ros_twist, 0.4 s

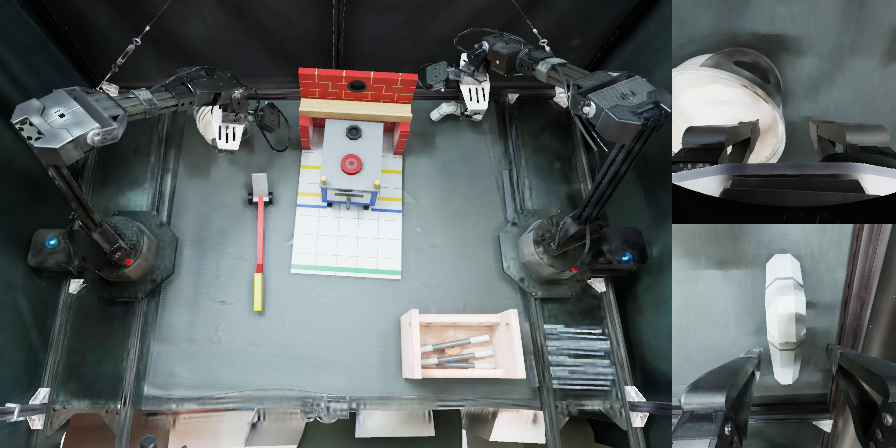R 369 -311 41, 1 3 -100, 100 -1 1, 55. L 269 277 43, -2 27 -96, -100 -7 0, 43. Camera -256 16 965, 33 -1 -95, -1 -100 1

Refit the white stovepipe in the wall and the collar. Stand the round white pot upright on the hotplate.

right_twist: {linear: {x: -0.001, y: 0.002, z: 0.000}, angular: {x: 0.00, y: -0.03, z: 0.01}}
right_gripper: {position: 0.013}
left_twist: {linear: {x: 0.001, y: -0.002, z: 0.001}, angular: {x: -0.01, y: 0.00, z: -0.01}}
left_gripper: {position: 0.000}
